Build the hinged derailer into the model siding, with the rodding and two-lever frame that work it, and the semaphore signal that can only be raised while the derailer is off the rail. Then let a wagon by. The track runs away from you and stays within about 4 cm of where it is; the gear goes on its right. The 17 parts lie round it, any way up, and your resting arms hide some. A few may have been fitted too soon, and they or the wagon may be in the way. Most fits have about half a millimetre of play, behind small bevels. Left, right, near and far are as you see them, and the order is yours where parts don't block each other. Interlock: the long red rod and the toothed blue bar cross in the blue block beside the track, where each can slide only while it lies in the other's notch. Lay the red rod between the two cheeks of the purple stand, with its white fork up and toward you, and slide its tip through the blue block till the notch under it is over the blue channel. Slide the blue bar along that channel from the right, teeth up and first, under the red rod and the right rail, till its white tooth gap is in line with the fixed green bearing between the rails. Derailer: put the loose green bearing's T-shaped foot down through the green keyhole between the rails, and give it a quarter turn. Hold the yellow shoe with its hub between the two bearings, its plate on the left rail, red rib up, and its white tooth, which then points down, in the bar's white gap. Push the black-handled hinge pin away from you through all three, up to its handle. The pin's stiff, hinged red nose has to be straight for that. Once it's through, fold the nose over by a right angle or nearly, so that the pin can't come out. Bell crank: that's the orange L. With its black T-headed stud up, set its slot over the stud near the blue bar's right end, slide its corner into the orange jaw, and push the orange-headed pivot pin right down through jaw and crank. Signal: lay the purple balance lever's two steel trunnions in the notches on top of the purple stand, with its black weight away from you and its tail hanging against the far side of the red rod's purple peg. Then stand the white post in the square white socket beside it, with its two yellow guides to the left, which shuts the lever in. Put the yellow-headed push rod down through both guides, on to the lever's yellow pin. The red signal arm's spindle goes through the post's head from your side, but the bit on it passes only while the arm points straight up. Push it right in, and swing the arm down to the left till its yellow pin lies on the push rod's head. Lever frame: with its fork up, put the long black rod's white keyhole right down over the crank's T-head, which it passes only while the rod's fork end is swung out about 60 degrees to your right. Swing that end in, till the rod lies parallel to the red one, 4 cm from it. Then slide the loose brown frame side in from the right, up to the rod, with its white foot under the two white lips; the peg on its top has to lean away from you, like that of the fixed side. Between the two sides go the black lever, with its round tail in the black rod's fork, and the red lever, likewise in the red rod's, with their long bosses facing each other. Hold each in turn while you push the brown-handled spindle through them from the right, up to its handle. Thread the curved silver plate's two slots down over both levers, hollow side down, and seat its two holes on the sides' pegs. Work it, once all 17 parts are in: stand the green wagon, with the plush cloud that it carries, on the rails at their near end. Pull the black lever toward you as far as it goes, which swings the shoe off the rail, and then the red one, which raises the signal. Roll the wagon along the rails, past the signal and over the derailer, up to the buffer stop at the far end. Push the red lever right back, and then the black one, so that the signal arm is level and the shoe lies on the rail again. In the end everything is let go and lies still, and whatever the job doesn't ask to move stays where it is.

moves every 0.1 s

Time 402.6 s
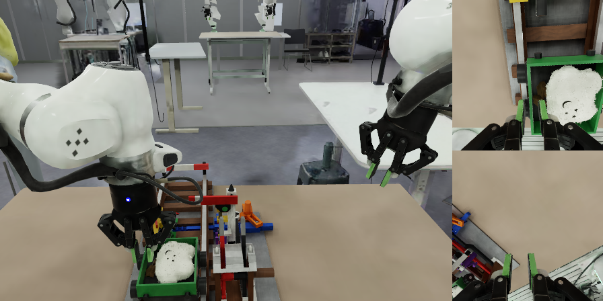C526 R569581386482598511573521434019e593506260 L458611367501600499600499505017e378504288

L498487500
L498495500
hold
hold
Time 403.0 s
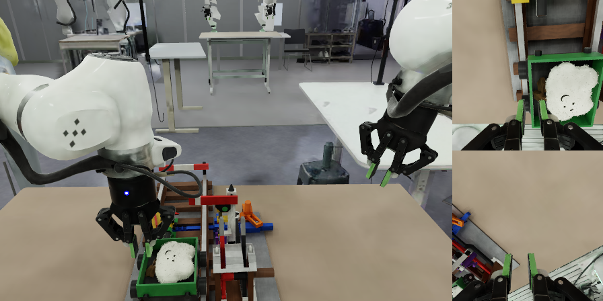C526 R569581386482598511573521434019e593506260 L458608367500600499600500505017e377504287

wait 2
L504489502
L508478502498500500500
L518474504495500500500
L526480506492500500500
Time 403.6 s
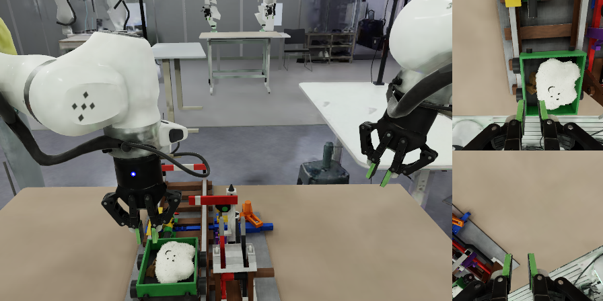C526 R569581386482598511573521434019e593506260 L463600368501600496600499505017e380504288

L531486509491500500500
L531485508491500500500
L529482508492500500500
L528482507492500500500
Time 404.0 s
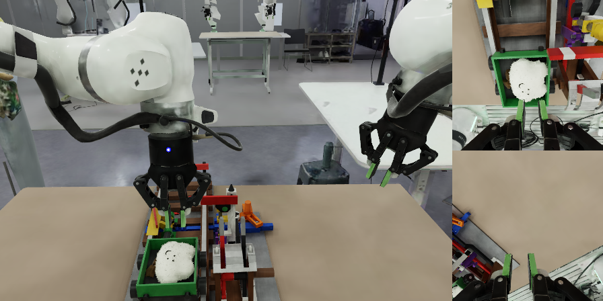C526 R569581386482598511573521434019e593506260 L475594371501599484600500506017e398505293

L530483508491500500500
L530483508491500499500
L530486509491501499500
L530489508491501499500
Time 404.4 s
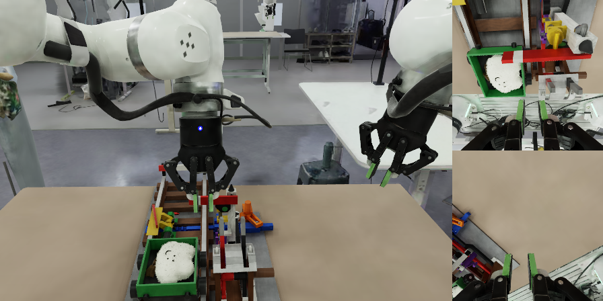C526 R569581386482598511573521434019e593506260 L488589374502596472600500506017e416511298

L518494506495500500500
L517496505496500500500
L517495502495500499500
L519497506494500500500
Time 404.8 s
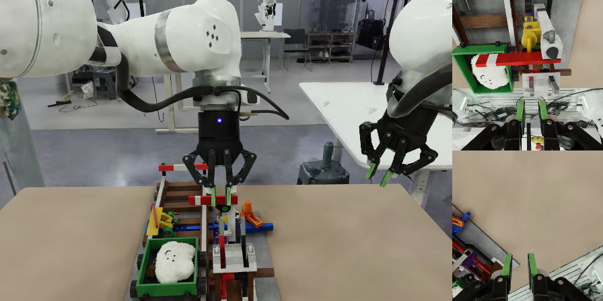C526 R569581386482598511573521434019e593506260 L495588376502594465600500506017e426517303

L514500505496501500500
L511498502497500499500
L508496501497500499500
L509499502
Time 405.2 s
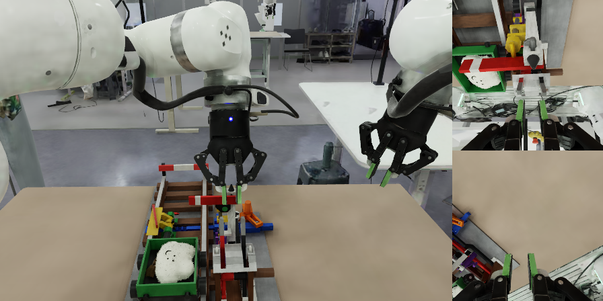C526 R569581386482598511573521434019e593506260 L500588377502592461600500506017e431523308

L509501502498501500500
L508499501498500500500
L506497502497500500500
L507498502
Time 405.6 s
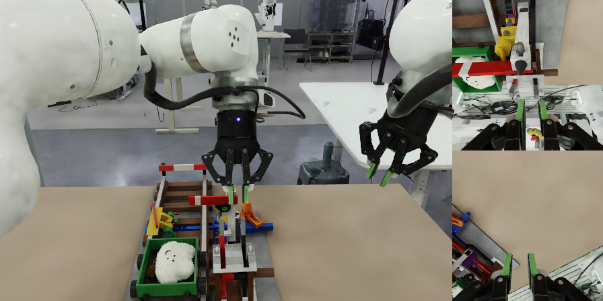C526 R569581386482598511573521434019e593506260 L503589378502591459600501505017e434527311

L507499501
L504499500
L500498500e496500504
L499498500e496500504
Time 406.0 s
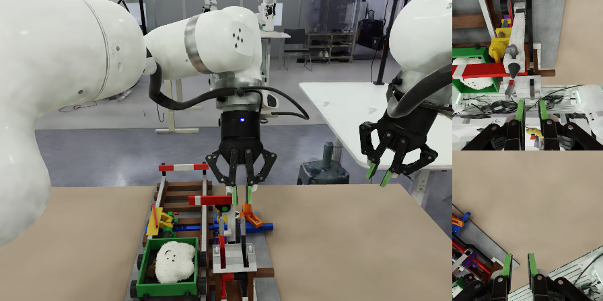C526 R569581386482598511573521434019e593506260 L504589379502591458600501505017e435528313

L500498500
L501498499
hold
hold
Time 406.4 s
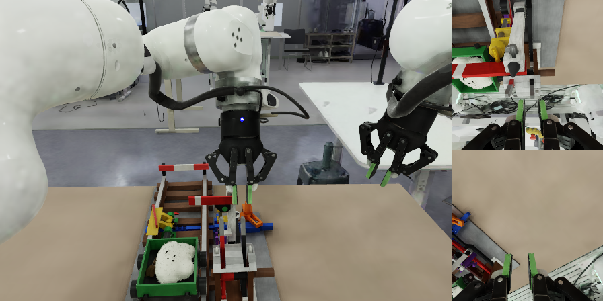C526 R569581386482598511573521434019e593506260 L504589378502591458600500505017e434528313

hold
L500506497499500500500
L500512494
L501514494498500499500
L501510495
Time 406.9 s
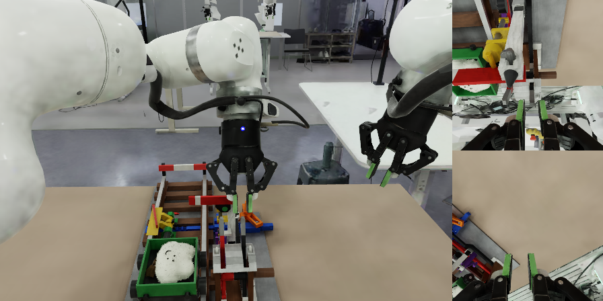C526 R569581386482598511573521434019e593506260 L504593377502590457600501505017e434528312

L500506496
L500507495
L501507495
L500507496
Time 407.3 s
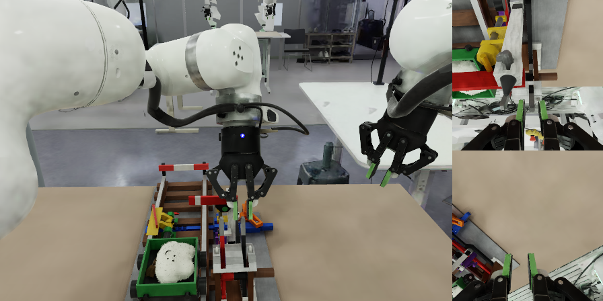C526 R569581386482598511573521434019e593506260 L505596375502590456600500506017e434527311

L499506497
L499505497
L500502498
hold
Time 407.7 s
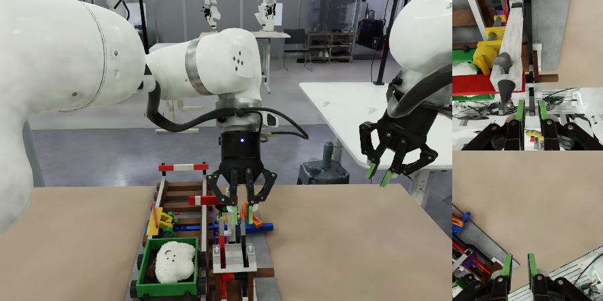C526 R569581386482598511573521434019e593506260 L505598374502590456600500505017e434526310

L500500500499500500482
L499500500499500500482
L500500500500500500484
L500500500500500500492
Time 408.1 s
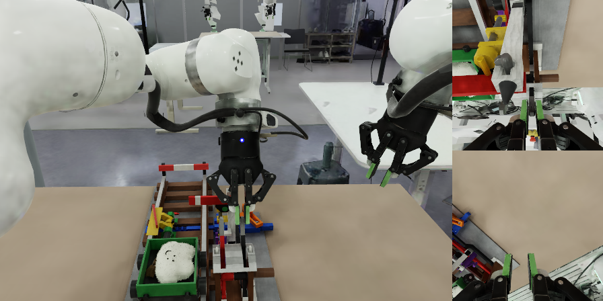C526 R569581386482598511573521434019e593506260 L504598374502590456600500506008e433526310

L500500500500500500492
L500500500500500500492
L500499497503500500492
L500497495507500500492
L500497493508500500492
L500498493507500500492
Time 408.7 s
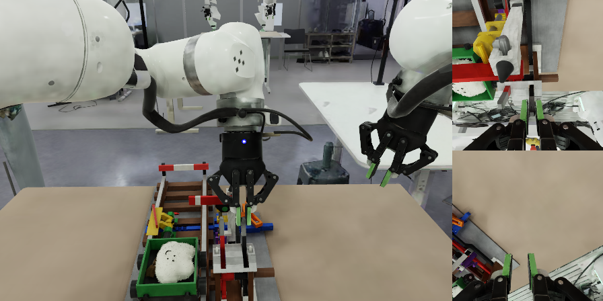C526 R569581386482598511573521434019e593506260 L505597373502593464600500505008e431521305

L499499494507499500492
L499498495507499500492
L499499497504500500492
hold
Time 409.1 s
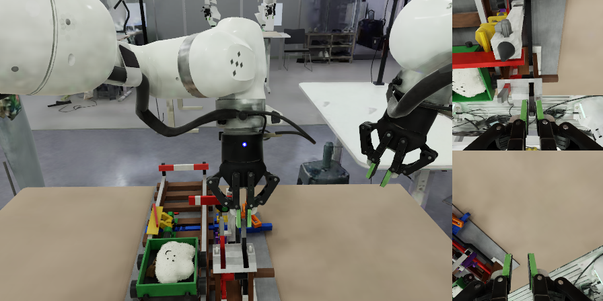C526 R569581386482598511573521434019e593506260 L505596371502596471600500506008e428517300

hold
hold
hold
L500499496505500500492
L500498492510500500492
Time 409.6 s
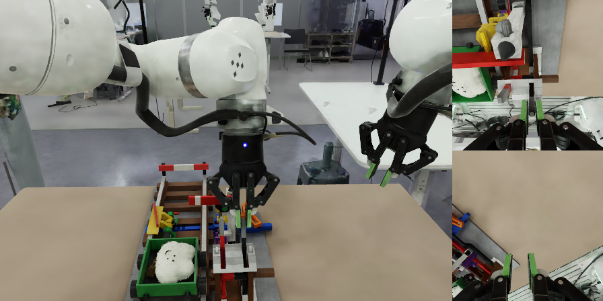C526 R569581386482598511573521434019e593506260 L505596371501597475600500506008e426516299

L500497486516500501492
L499498484517500501492
L499499484518500500492
L499500484518499500492
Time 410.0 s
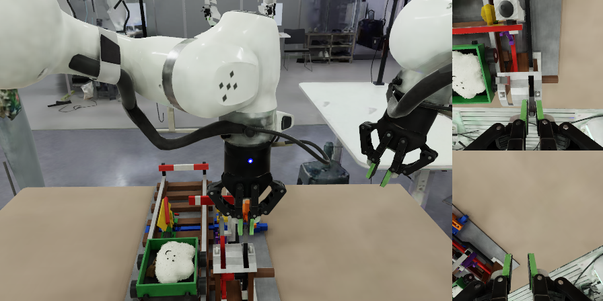C526 R569581386482598511573521434019e593506260 L505595365500600500600500506008e414509291

L499501484518500500492
L500502484518500501492
L500503484518500500492
L500504486516500500492
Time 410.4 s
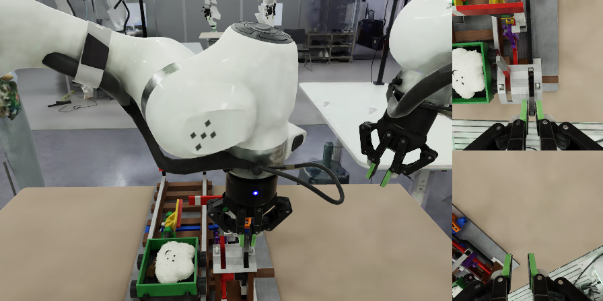C526 R569581386482598511573521434019e593506260 L505596359498597525600500506008e403505288

L499503490510500500492
L500503492508500500492
L500503492508500500492
L500503491509500500492
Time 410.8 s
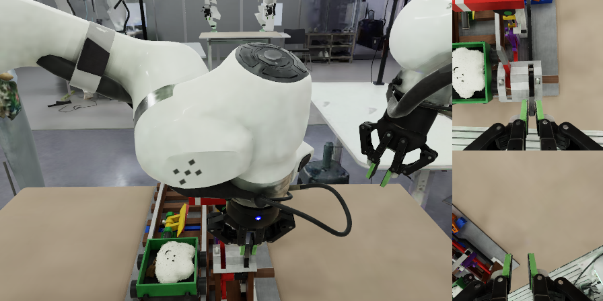C526 R569581386482598511573521434019e593506260 L506597356497593538600500506008e400504288

L500502494506500500492
L500503494506500500492
L500503493507500500492
L500503493507501500492
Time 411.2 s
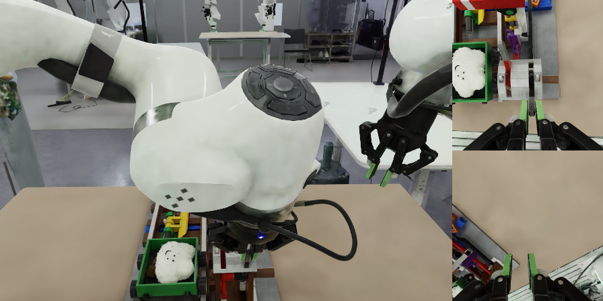C526 R569581386482598511573521434019e593506260 L506598354496589546600501506008e399504287

L500502496504501499492
L500502497
L500502497
L500502497
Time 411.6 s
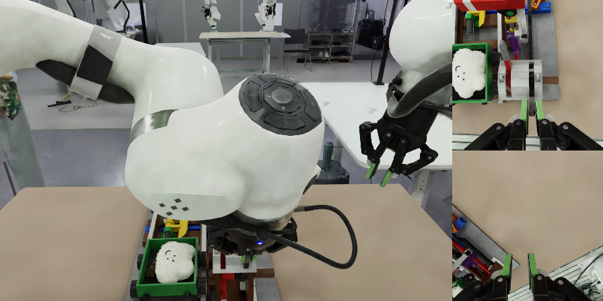C526 R569581386482598511573521434019e593506260 L505598354497588548600500506008e398504287

L500502497
L500502497
L500502498
L501502498
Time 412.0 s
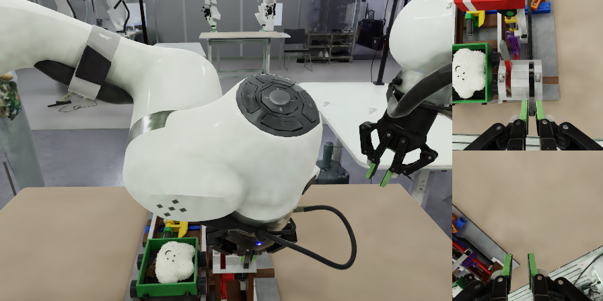C526 R569581386482598511573521434019e593506260 L505598354498587548600500505008e398504287

L501502498
L501502498
L501502498
L501502498
L500502498
L500501499498500500492
L500501500496500500492
L500500500496500500514
L500500500498500500511
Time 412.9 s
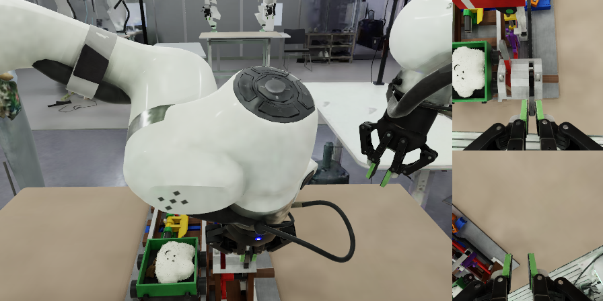C526 R569581386482598511573521434019e593506260 L505598354498589545600499506012e398504287

L500501500500500501511
L501499502
L501490499
L501482495
